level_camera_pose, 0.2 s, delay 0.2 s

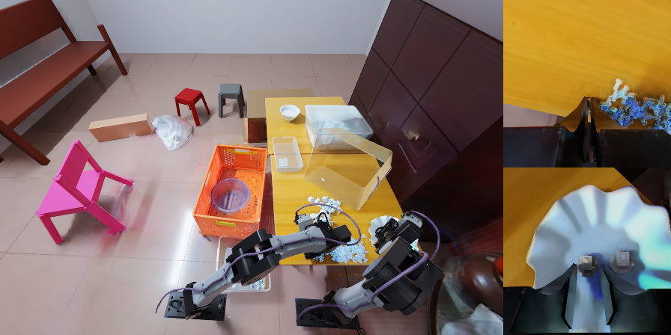R 559 842 307, 58 58 58, 70 1 -71, 29. L 211 855 244, -10 94 33, 95 -1 31, 3. Camera 1371, -1 78 63, 100 1 0
R640710327558558558570501429029 L553714311490594533595499531003

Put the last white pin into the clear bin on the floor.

R637703325558558558570501429030 L549701311489594532595500531000
